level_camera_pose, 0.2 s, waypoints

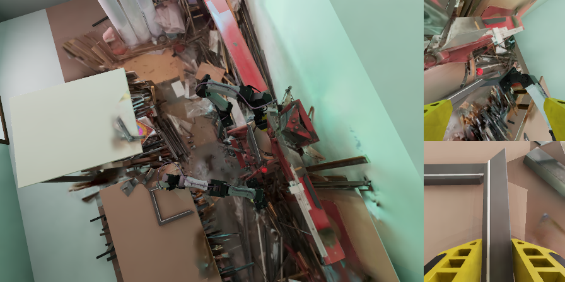R -336 1441 -51, -67 71 -22, -33 -2 94, 27. L 314 1130 303, 48 53 -70, -19 -72 -67, 94. Camera 1397, 0 98 18, 100 0 0
R416860237433571478467498594027 L579782326548553430481428433094

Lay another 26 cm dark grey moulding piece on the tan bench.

R417864237435572478467499594000 L579782326548553430480428433094
